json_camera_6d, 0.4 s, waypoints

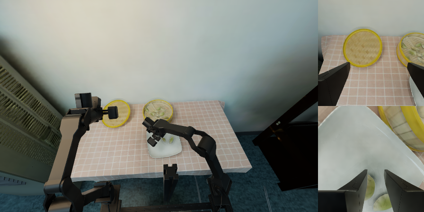R 7 204 882, 6 33 94, 64 -74 21, 24. L -298 30 670, -2 -12 99, 100 -8 1, 85. Camera 855, -3 -67 -74
{"right": {"position": [0.007, 0.204, 0.882], "rotation": [-0.766, -0.590, 0.256, 0.640, -0.738, 0.213], "gripper": 0.024}, "left": {"position": [-0.298, 0.030, 0.670], "rotation": [-0.073, -0.990, -0.118, 0.997, -0.075, 0.011], "gripper": 0.085}}

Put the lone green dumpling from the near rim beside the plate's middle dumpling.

{"right": {"position": [-0.018, 0.083, 0.904], "rotation": [-0.589, -0.808, 0.039, 0.714, -0.497, 0.493], "gripper": 0.030}, "left": {"position": [-0.298, 0.030, 0.670], "rotation": [-0.073, -0.990, -0.119, 0.997, -0.075, 0.011], "gripper": 0.085}}
